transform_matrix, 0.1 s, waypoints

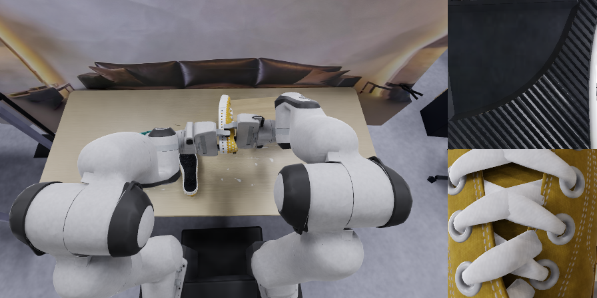R 420 -48 303, 1 100 -1, 1 -1 -100, 70. L 389 -47 304, 0 -100 0, 0 0 100, 78. Camera -14 -26 1065, 44 -1 -90, -4 -100 -1
right matrix: 1.000 0.009 0.009 0.420 -0.009 -0.010 1.000 -0.048 0.009 -1.000 -0.010 0.303; gripper: 0.070
left matrix: 1.000 0.005 -0.001 0.389 -0.001 -0.003 -1.000 -0.047 -0.005 1.000 -0.002 0.304; gripper: 0.078

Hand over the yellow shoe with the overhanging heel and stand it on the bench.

right matrix: 1.000 0.011 0.004 0.422 -0.004 -0.037 0.999 -0.053 0.011 -0.999 -0.037 0.302; gripper: 0.029
left matrix: 1.000 -0.002 -0.009 0.387 -0.009 -0.003 -1.000 0.035 0.002 1.000 -0.003 0.304
